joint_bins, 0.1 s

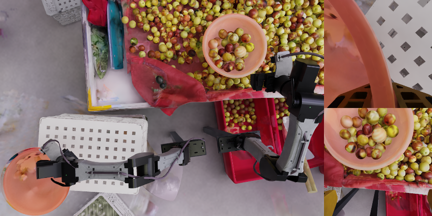R joints -13 77 97 -83 -6 -11, 278 -178 427, 47 1 -88, 2 -100 -1, 94. L joints 84 124 111 -48 3 52, 57 669 255, 8 48 -87, 55 -76 -36, 14. Camera 204 241 1312, 1 -3 -100, -13 -99 2

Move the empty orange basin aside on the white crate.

128 128 128 128 128 128 255 128 128 128 128 128 128 0
